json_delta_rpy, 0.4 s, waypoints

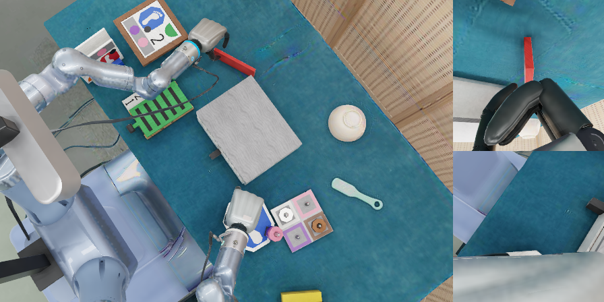R 333 -139 132, -32 37 -87, 83 56 -6, 41, tips -23 87 123, -41 119 147, -39 76 93, -50 75 74, -64 75 60. L 582 266 68, 28 -46 -84, 89 44 6, 29, tips 11 94 121, 34 115 149, 30 71 85, 43 79 70, 57 75 56. Camera 304 -154 1217, 10 14 -99, 82 -58 0

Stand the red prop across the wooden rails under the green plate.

{"right": {"grip": 0.38, "thumb": {"thumb_x": -0.1, "thumb_y": -0.1, "thumb_z": 0.2}, "index": {"index_x": 0.0, "index_y": 0.2, "index_z": 0.0}, "middle": {"middle_x": 0.0, "middle_y": 0.0, "middle_z": -0.1}}, "left": {"position": {"x": 1.4, "y": -6.2, "z": -30.0}, "rotation": {"roll": -0.2, "pitch": 0.1, "yaw": -0.3}, "grip": 0.00, "thumb": {"thumb_x": -2.2, "thumb_y": 2.9, "thumb_z": -6.6}, "index": {"index_x": -0.8, "index_y": -10.7, "index_z": -4.0}}}
